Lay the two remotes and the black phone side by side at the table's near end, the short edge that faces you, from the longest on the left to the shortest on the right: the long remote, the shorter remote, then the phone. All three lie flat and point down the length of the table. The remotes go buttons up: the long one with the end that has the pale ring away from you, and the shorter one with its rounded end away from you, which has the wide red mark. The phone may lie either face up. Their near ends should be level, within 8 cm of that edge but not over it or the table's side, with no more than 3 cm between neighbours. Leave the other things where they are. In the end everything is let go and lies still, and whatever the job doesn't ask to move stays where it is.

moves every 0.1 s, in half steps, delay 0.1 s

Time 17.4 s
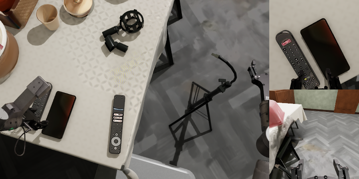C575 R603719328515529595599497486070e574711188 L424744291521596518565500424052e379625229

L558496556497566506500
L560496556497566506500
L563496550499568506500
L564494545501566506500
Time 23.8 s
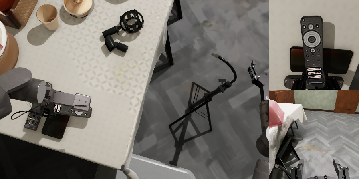C575 R603719328515529595599497486070e574711188 L429745297501600500498500400039e380642243

L438498510500428502500
L440498511500428502500
L444498511502428500500
L444500509502428500500
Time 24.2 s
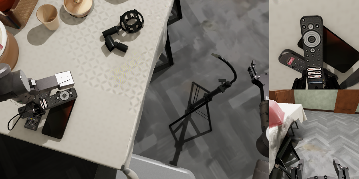C575 R603719328515529595599497486070e574711188 L418744298501600500549499413039e378641238

L444500509500430502500
L444498509500430502500e499490496
L446498512502432502500e499488496
L442500507499434504500
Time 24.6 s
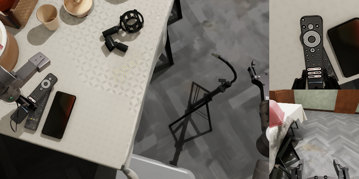C575 R603719328515529595599497486070e574711188 L408744300501600500585499448039e378640236

L455500505500452502500
L470498507502470502500
L487498504500484500500
L495498503
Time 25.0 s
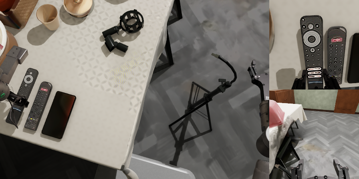C575 R603719328515529595599497486070e574711188 L402744300500600500596500471039e378639236

hold
hold
hold
L500510502
L500522502
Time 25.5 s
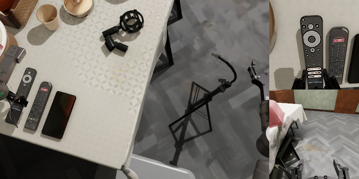C575 R603719328515529595599497486070e574711188 L402745301500600500596500472039e378639236

L500528498
L498528498
L498522498
L498514498
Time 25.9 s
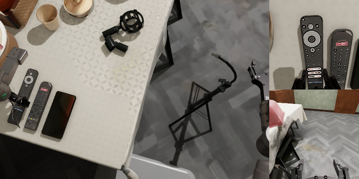C575 R603719328515529595599497486070e574711188 L402750301500600500596500472039e378640238

L500508498500500500514
L500504500500500500510
L500502500500500500507
hold
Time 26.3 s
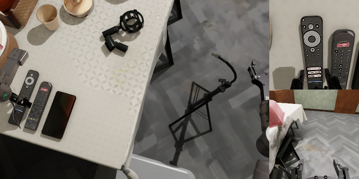C575 R603719328515529595599497486070e574711188 L402750301500600500596500472049e378640238

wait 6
L502476502
L501450504
L503434519502500500509
L506430527504500501509
